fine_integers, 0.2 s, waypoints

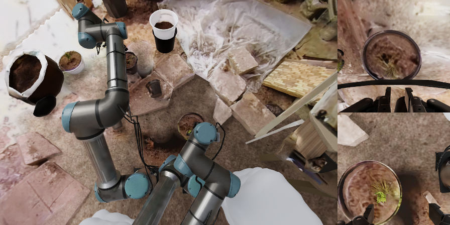R 228 -130 235, 8 -2 -100, -99 8 -8, 87. L 790 276 232, 8 -44 -90, 82 53 -19, 26. Camera 107 1 1095, 29 0 -96, 0 -100 0
22833,-13017,23481,-20955,22778,-997,8737,78951,27629,23239,12934,25036,-5248,2612

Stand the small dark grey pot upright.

22850,-13034,23485,-20959,22779,-1001,8760,77310,26214,24118,11483,27021,-4717,2675
